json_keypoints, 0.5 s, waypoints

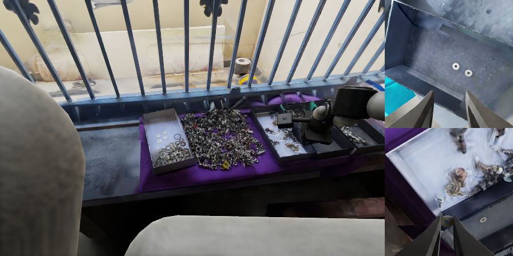R 462 -301 78, 19 -11 -98, 95 -25 21, 13. L 387 542 131, 32 14 -94, -49 -83 -29, 35. Base. Camera 62 61 549, 69 1 -72, 2 -100 1
{"right": {"points": [439.4, -288.2, 195.7, 445.9, -297.3, 75.0, 477.3, -305.6, 81.9]}, "left": {"points": [349.2, 525.9, 243.7, 374.2, 519.9, 123.4, 400.7, 564.9, 139.0]}, "base": [0.0, 0.0, 0.000]}

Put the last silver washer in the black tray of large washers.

{"right": {"points": [467.0, -366.7, 187.8, 484.3, -382.8, 69.4, 508.8, -393.0, 77.6]}, "left": {"points": [349.3, 526.0, 243.8, 374.2, 519.8, 123.4, 401.0, 565.1, 139.2]}}
